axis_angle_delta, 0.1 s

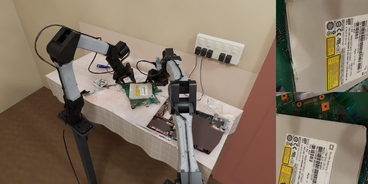R 403 149 78, 1 63 -78, 71 -55 -44, 55. L 328 238 75, 29 -38 -87, 55 -68 48, 56. Camera -347 -379 783, 59 49 -64, 64 -77 0

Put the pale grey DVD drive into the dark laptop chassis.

right position: -0.2 0.2 -0.1; rotation: 0.54 0.34 0.77 0.7; gripper: 5.5
left position: 0.0 -0.1 0.1; rotation: -0.66 0.74 -0.11 0.5; gripper: 5.5
